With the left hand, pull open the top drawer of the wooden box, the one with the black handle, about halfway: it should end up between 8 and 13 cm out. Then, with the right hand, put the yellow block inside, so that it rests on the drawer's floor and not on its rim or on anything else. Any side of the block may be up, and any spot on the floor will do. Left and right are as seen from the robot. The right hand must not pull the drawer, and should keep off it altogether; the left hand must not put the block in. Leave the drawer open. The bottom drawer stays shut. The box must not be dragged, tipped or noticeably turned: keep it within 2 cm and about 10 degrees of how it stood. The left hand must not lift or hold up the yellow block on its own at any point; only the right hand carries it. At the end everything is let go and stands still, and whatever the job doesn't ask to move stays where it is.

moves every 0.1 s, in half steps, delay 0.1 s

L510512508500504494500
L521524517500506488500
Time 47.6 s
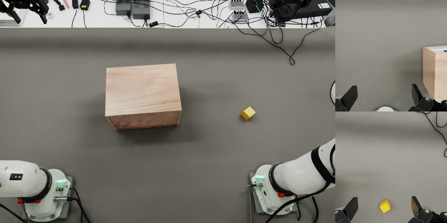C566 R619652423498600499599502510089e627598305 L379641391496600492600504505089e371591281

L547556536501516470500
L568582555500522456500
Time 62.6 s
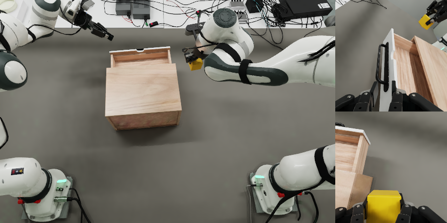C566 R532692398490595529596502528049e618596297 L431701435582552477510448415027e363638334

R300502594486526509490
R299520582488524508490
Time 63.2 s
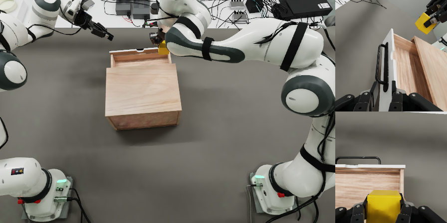C566 R495688414489596527598507516049e598619322 L431701435582552477510448415027e363638334

R423618529494510500490
R455632520494510496490
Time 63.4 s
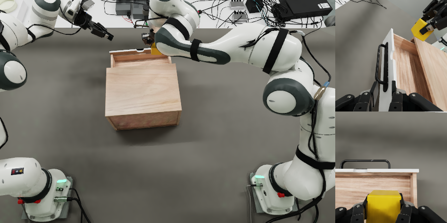C566 R488693416489596526599507515049e591628325 L431701435582552477510448415027e363638334

R474638511496508492490
R482626503498508492490
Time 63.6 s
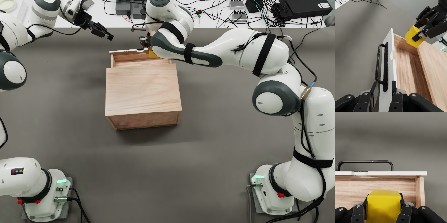C566 R485701418490596526599506515049e587634326 L431701435582552477510448415027e363638334

R482610499498506492490
R480590497500506496490
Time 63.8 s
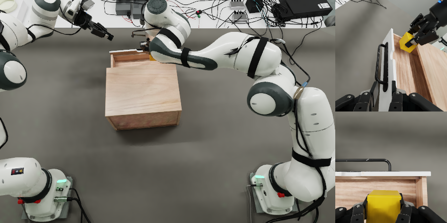C566 R486708419493597525599503514049e585637327 L431701435582552477510448415027e363638334

R478576495500506496490
R480558495500506498490
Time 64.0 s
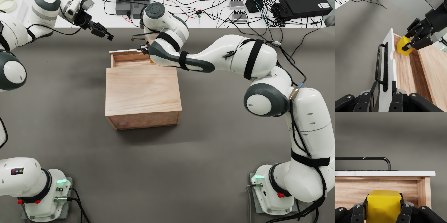C566 R486713419495597525599502514049e584640328 L431701435582552477510448415027e363638334

R480546495500506500490
R480538495500506502490
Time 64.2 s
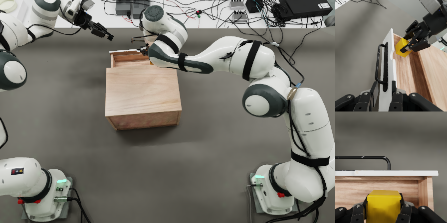C566 R485714419495597525599501514049e583641328 L431701435582552477510448415027e363638334

R482536495498508502490
R482536495498508502490
